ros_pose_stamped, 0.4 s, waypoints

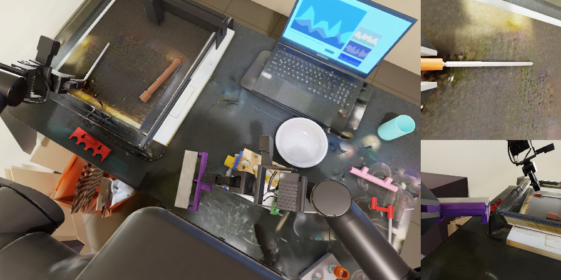R 244 66 194, -28 86 -43, 20 -39 -90, 8. L 326 645 82, 49 4 -87, 7 -100 -1, 32. Camera 166 16 899, 24 13 -96, 49 -87 0
right_pose: {position: {x: 0.2436, y: 0.0659, z: 0.1943}, orientation: {x: -0.831, y: -0.161, z: 0.065, w: 0.528}}
right_gripper: {position: 0.0081}
left_pose: {position: {x: 0.3261, y: 0.6455, z: 0.0821}, orientation: {x: -0.966, y: -0.033, z: -0.257, w: 0.012}}
left_gripper: {position: 0.0324}

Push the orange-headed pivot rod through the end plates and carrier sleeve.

right_pose: {position: {x: 0.2433, y: 0.0659, z: 0.1942}, orientation: {x: -0.831, y: -0.160, z: 0.065, w: 0.528}}
right_gripper: {position: 0.0000}
left_pose: {position: {x: 0.3139, y: 0.6520, z: 0.0776}, orientation: {x: -0.967, y: -0.040, z: -0.251, w: 0.013}}
left_gripper: {position: 0.0335}
